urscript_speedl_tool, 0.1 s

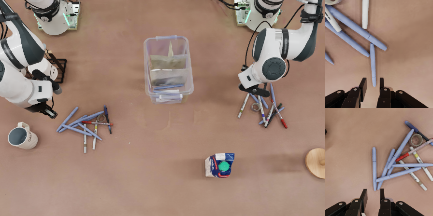R -457 915 319, 2 100 1, 82 -1 -57, 26. L 395 985 534, 16 88 44, -94 1 33, 26. Camera 1059, -2 94 35, 100 2 0

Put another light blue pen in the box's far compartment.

speedl(in_tool([0.000, 0.000, 0.000, 0.00, 0.00, 0.00]), a=5) # right
rq_move(181) # right
speedl(in_tool([0.007, 0.000, 0.010, 0.00, 0.00, 0.00]), a=5) # left
rq_move(179) # left
